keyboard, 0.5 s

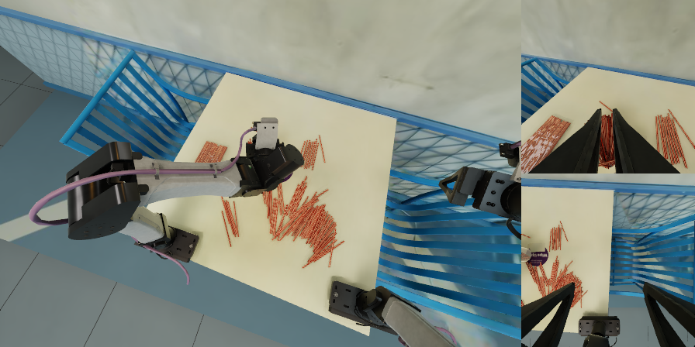R 421 381 118, 14 89 44, 96 -1 -29, 90. L 8 508 336, -3 31 95, 100 3 2, 14. Camera 699, 0 93 38, 100 0 0

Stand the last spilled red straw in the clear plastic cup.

L> a3 r4 s10 k19 e5 j2 x2
